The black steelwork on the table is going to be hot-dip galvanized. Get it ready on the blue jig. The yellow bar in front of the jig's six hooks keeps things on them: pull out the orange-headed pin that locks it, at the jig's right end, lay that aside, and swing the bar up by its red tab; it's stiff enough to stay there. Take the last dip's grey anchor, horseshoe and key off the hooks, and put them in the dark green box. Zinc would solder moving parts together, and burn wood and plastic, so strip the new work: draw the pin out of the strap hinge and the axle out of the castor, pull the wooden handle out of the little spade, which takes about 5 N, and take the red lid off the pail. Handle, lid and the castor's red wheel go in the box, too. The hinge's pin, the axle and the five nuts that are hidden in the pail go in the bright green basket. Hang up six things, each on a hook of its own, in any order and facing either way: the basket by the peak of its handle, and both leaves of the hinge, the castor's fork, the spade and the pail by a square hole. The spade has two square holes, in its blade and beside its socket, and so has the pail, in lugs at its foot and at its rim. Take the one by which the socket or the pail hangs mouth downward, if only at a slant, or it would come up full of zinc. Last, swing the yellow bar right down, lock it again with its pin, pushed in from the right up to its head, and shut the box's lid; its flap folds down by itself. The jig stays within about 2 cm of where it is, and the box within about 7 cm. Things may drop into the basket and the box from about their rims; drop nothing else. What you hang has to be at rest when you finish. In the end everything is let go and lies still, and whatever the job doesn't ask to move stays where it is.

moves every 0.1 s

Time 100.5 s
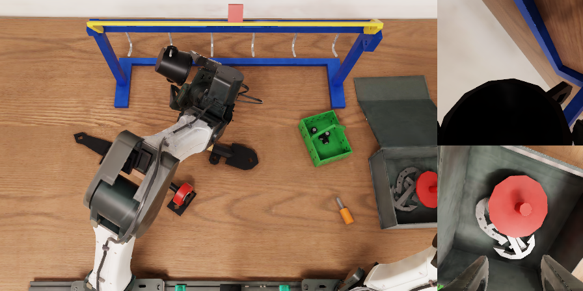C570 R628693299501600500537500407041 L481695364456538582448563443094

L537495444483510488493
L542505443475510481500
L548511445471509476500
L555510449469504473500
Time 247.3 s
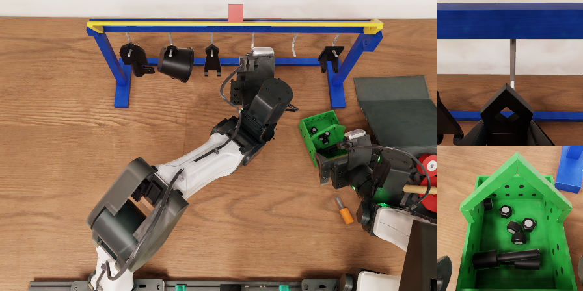C570 R571711321475558578595500531095 L519674358498527596600500502028

L502507501
L503507501
L503507501
L502507501
L502508501
L502508500
L502508500
L502508500
L502508501
L502508501
L502507500
L502506500
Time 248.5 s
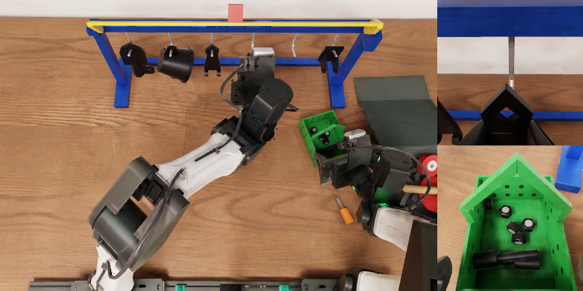C570 R571711321475558578595500531095 L520675359498527596600500502028

L502505500
L501505500
L501505500
L501505500
L502506501498500500490
L502507501
L502506501
L501505500
L501504500
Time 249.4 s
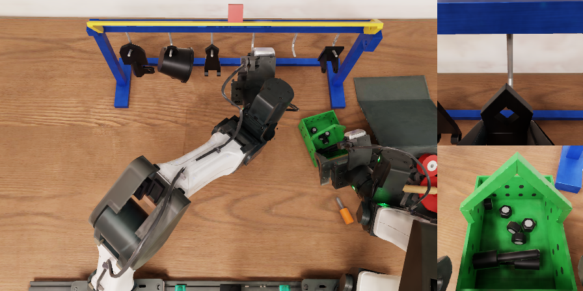C570 R571711321475558578595500531095 L520676359498528596600501501028

L501504500
L501504500
L501504500
L501503500
L501502500
hold
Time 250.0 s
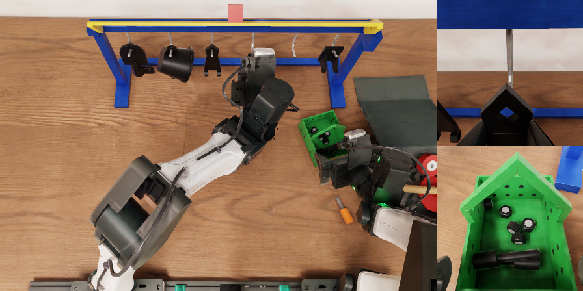C570 R571711321475558578595500531095 L520676359498528596600501502028

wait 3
L500502501
L501502503
L501503505
L500503506
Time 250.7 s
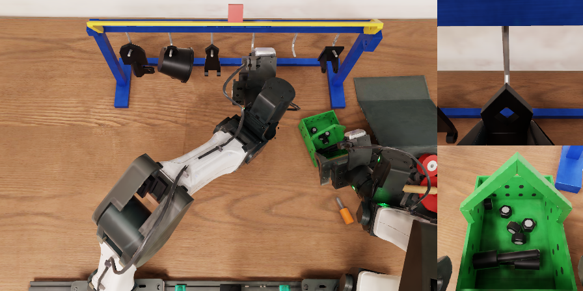C570 R571711321475558578595500531095 L521677360499529596600500501028

L499503507
L499503507
L499503507
L499503508
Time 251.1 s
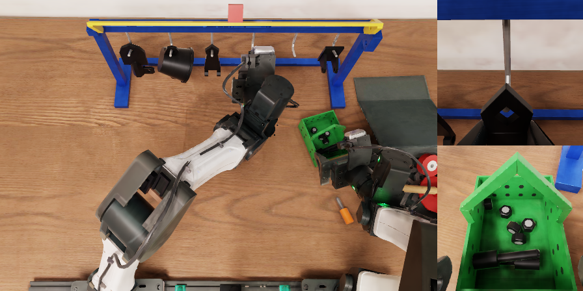C570 R571711321475558578595500531095 L520679362498529596600500502028

L500502507
L500503507
L500503507
L500503506
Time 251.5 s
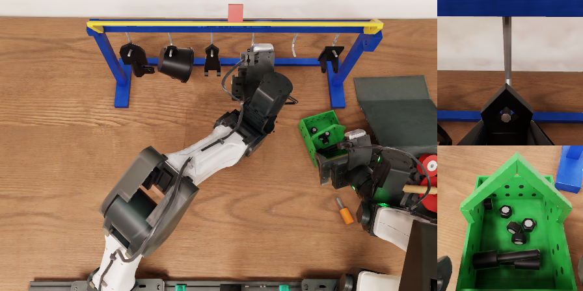C570 R571711321475558578595500531095 L520680364498529596600500502028

L500503507
L500504507
L500504507
L500504507
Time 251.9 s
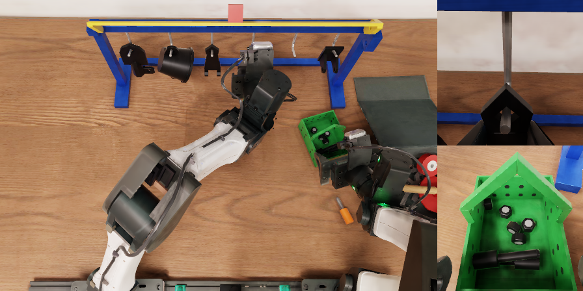C570 R571711321475558578595500531095 L520681366498529596600499502028

L500504507
L500503505
L500502503
L500502501
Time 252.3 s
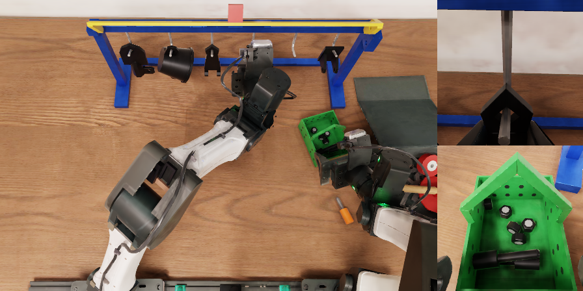C570 R571711321475558578595500531095 L520682367498529596600498502028

hold
hold
hold
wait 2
L500502500
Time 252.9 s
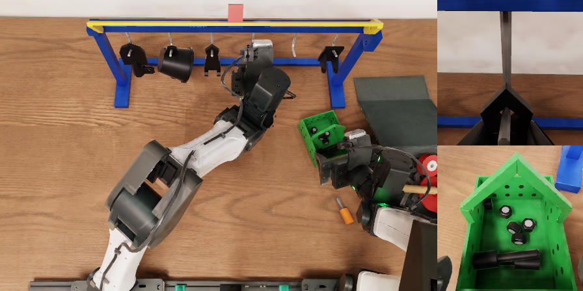C570 R571711321475558578595500531095 L520682368498528596600499502028

hold
hold
hold
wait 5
R500502501 L499501500500500500523
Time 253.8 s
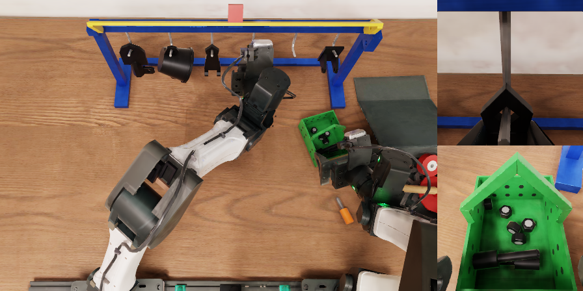C570 R571711321475557578595500531095 L520682368498528596600500502029

R500505502 L500501500500500500523
R500509502 L500502499500500500519
R499515501 L499501499
R498519501 L501499492
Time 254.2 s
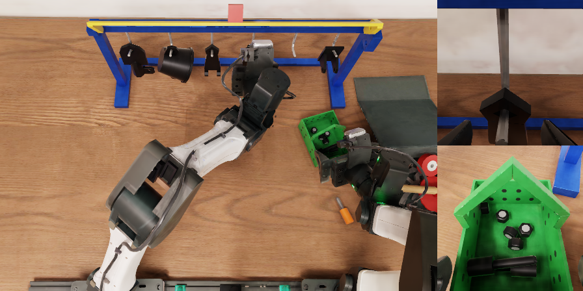C570 R571712323475555579595499531095 L521682368499528596600500502050

R498522501497500500500 L502497485
R498522499496501500500 L501492469
R498520498496501501500 L499486455499500500500
R499514498497501501500 L495461446499500499500
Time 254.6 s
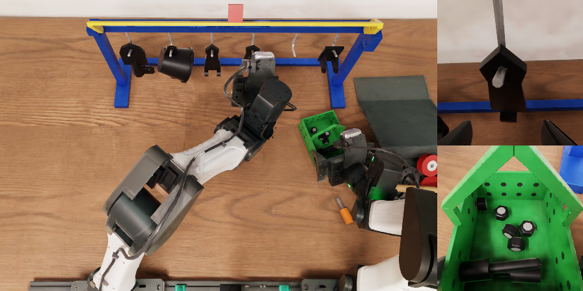C570 R571716324475556579595498531095 L521685360499533594600504499050

R499511496497501501500 L490439445500499496500
R499508496 L482423453500497495500
R499508496497500500500 L479421460500496494500
R499508495496500500500 L477420475499496494500
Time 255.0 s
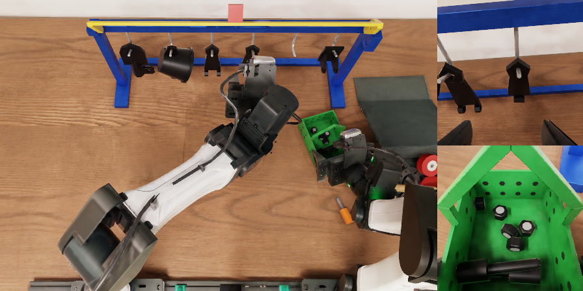C570 R571717324476555580595498530095 L517669347499538592600507498050

R498508495497500500500 L478413489500496493500
R499507496 L480411503501497491500
R499507496 L481416512502498490500
R499507496 L484436519502498492500
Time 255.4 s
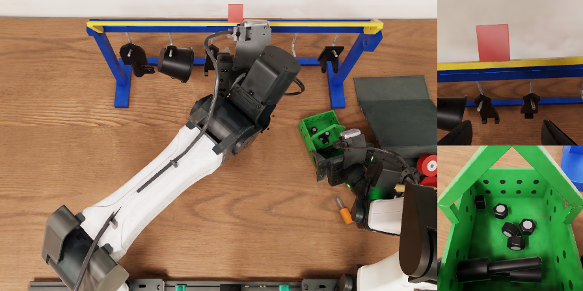C570 R571717324476556579595499530095 L512646346498543590600506500050

R499507496 L490457522501500494500
R499508496497500500500 L498484519499501497500
R499508496497500500500 L500500516
R499507496 L501501507
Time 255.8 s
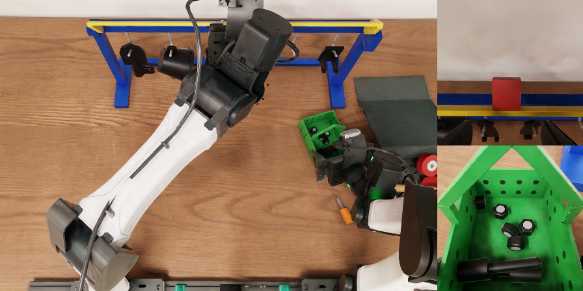C570 R571717324476556579595499530095 L509636354499542591600500501050

R499507496 L500496501
R499507496 L499493498
R499507496 L498493498
R499507496 L498494498
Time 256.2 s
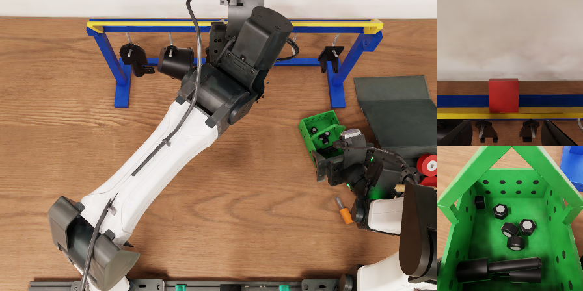C570 R571717324476556579595499530095 L510637355500542591600500500050

R499507496 L498494498
R499506497 L498494498
R499504497 L497495498
R499503498 L497495498
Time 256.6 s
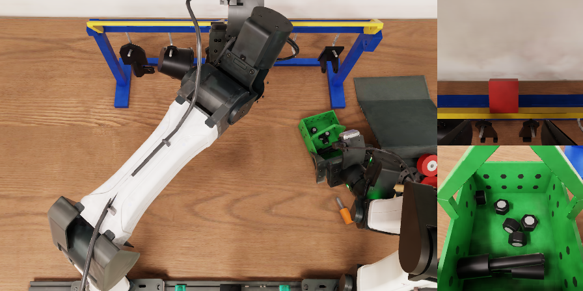C570 R571718323476557578595499530095 L510636355500543591600500500050

R500502498 L498495498
R500502498 L498495498
R500501498 L498495498
R500501498 L498495498
R500501499 L498495498
L498495499
L498495499
L498495499
L498496499
L498496498
L498496499
L498496499
L498496499
L498496499
L498496499
L498496499
R500501499500500500460 L498497499
R500501499500500500460 L498497499
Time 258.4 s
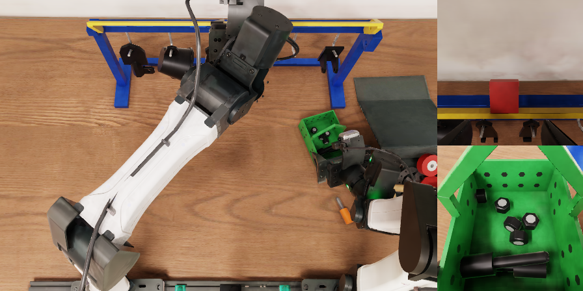C570 R571718323475557578595499530088 L510636355500543590600500500050

R500501499500500500460 L498497499
R500501499500500500460 L498497499
R500501499500500500460 L498497499
R500494499 L499497499
R501487499 L499497499
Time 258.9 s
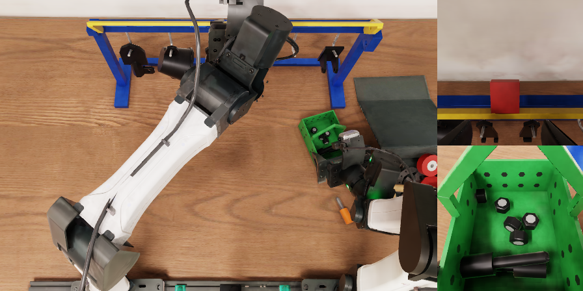C570 R571718323475558578595499530088 L510636355500543590600500500050

R501473500 L499497499
R502461503 L499497499
R486457509505502500490 L499497499
R471455517509504499490 L499497499
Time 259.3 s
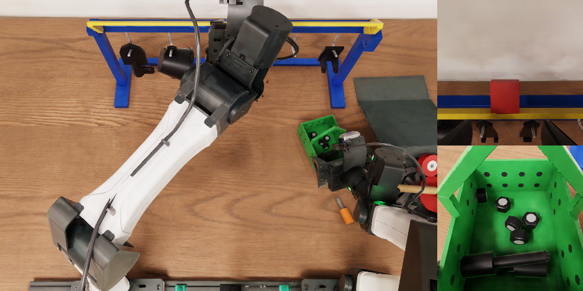C570 R569715319475564573595502530088 L510636355500543590600500500050

R453455525509508500490 L499497499
R446457527507514501490 L499497499
R452449539508521502490 L499497499
R461440549510527502490 L499497499
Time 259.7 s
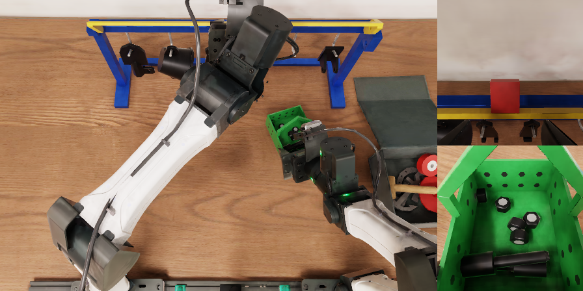C570 R546706324478564573596499529088 L510636355500543590600500500050

R480433558511529503490 L499497499
R494435557510529503490 L499497499
R506449553509523503490 L499497499
R508461549509516503490 L499498499
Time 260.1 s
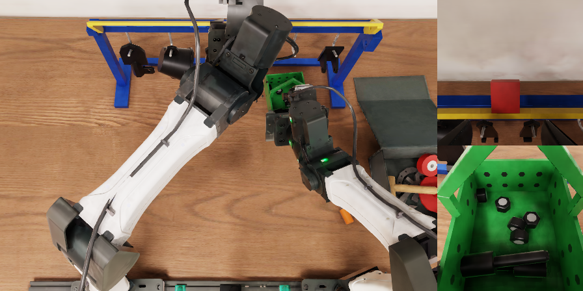C570 R542694338494562578600498510088 L510636354500543590600500500050

R507473537507510502490
R506479528506507502490
R506479520506505502490
R505477516506505502490
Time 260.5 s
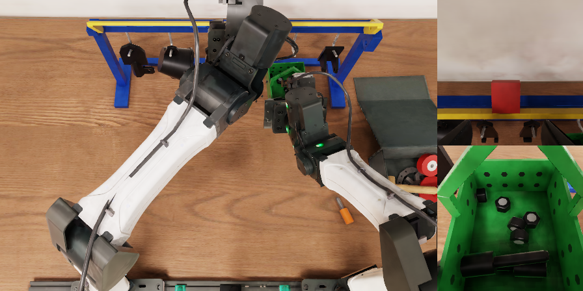C570 R542693345497561579600498505088 L510635354500542591600500500050

R504476514507504502490
R503476513507504502490
R504477512507504502490
R504477512507504502490
R504477512506504502490
R504477512506504502490
R503477513507504502490
R504477513507504502490
R504477512507504502490
R503477512507504502490
R503477513507504502490
R503477512507504502490
R503477513507504502490
R503477512507504502490
R503477512507503502490
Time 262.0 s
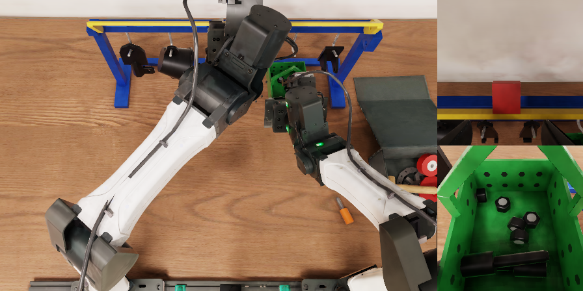C570 R542693345498562579600498504088 L509635354500542591600500500050

R503477512507503502490
R503477512507503502490
R503477512507503502490
R503477512507503502490
R503478511506503502490
R502483508504503502490
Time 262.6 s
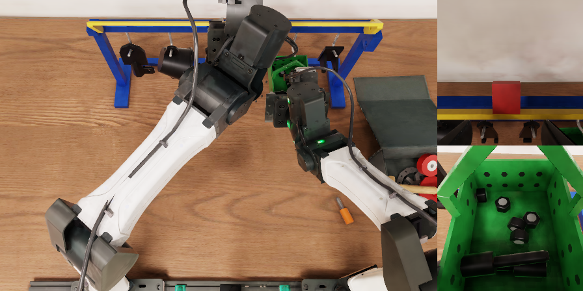C570 R542690347498559581600498503088 L509635354500542591600500500050

R501489504503502501490
R501493502
R501494501
R501494501
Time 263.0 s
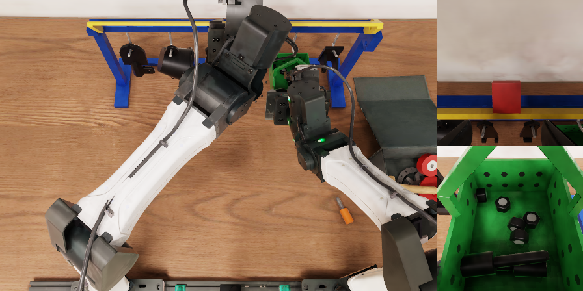C570 R543689348499558582600499502088 L509635354500542591600500500050

R500494501
R500494501
R500494501
R500494501
R501493506
R501492511
R501493518
R501500521499501500490
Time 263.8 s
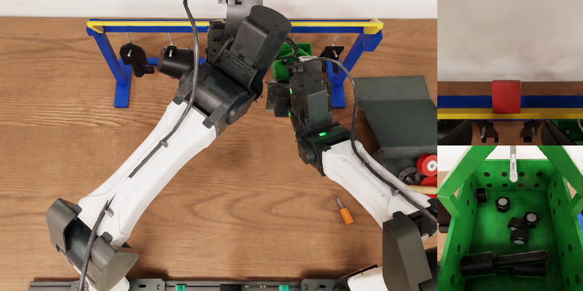C570 R543685352500555584600500500088 L509635354500542591600500500050

R500511518
R499517514
R499522510
R498523509
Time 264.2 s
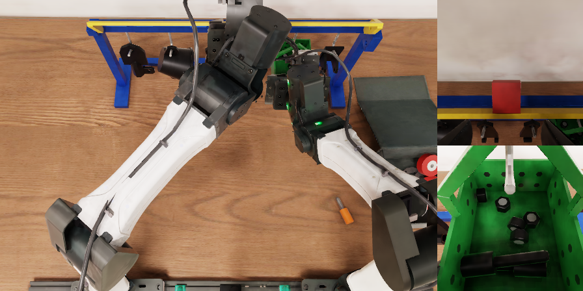C570 R543688357502556583600500498088 L509635354500542591600500500050

R498524509
R498525508
R498523505
R498520504498498500490
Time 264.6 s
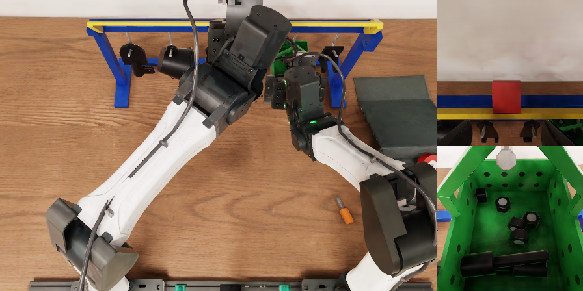C570 R543694360502555583600500498088 L509635354500542591600500500050

R497514502498497500490
R498511500498497500490
R498509499498497500490
R498509499498497500490
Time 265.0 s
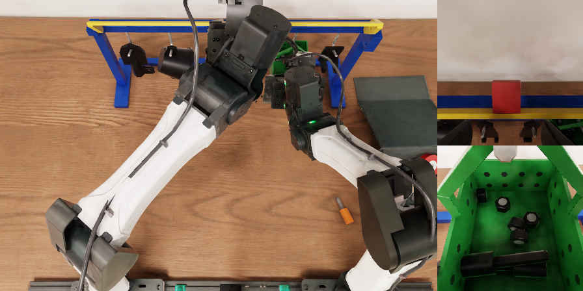C570 R543695361502555583600500498088 L509635354500542591600500500050

R498509498498497500490
R498509498498498499490
R498510497497498499490
R498510497497498499490
R498510497497498499490
R498510497497498499490
R498510497497498499490
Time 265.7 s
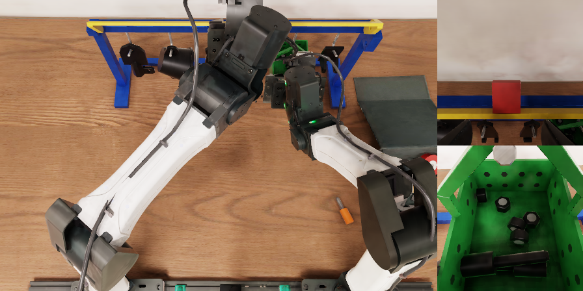C570 R543695361501555584600500498088 L509635354500542591600500500050

R498509498498498499490
R498507498498498499490
R498507498
R499506498
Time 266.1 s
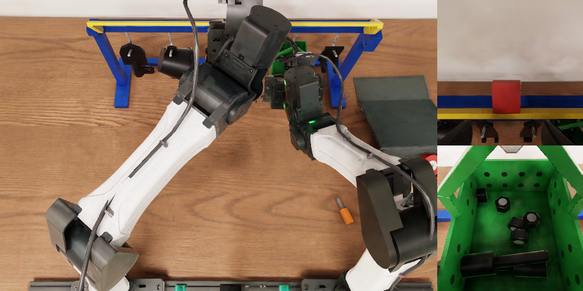C570 R543696361501555583600500499088 L509635354500542591600500500050

R499506498
R499506498
R499506498
R499506498
R499505498
R500505498
R500504498
R500504498
R500504498
R500504498
R500504498
R500504498
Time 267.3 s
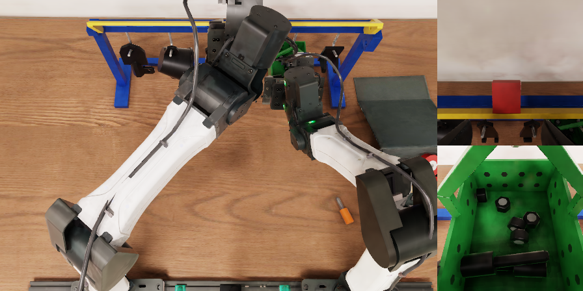C570 R543696361500556583600500500088 L509635354500542591600500500050

R500504498499500500514
R500504498499500500508
R501504498499500500508
R501503498
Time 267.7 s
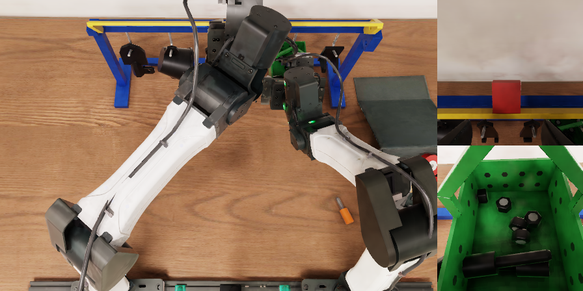C570 R543696361500556583600500500095 L509635354500542591600500500050

R500502498
R500502498
R500502498
R500502498
R499499493
R497495487
R499487474
R500476463
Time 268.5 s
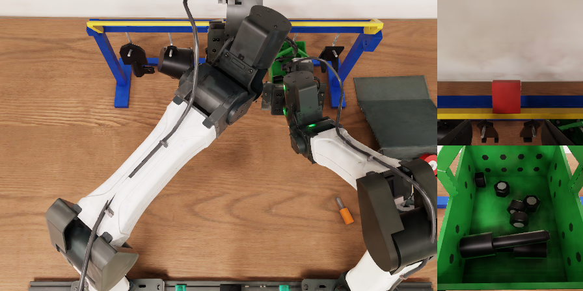C570 R543698356501559581600498501095 L509635354500542591600500500050

R507472454498499497460
R515478449494499493460
R527494443487498489467 L500502506
R532503440484497487486 L500503512
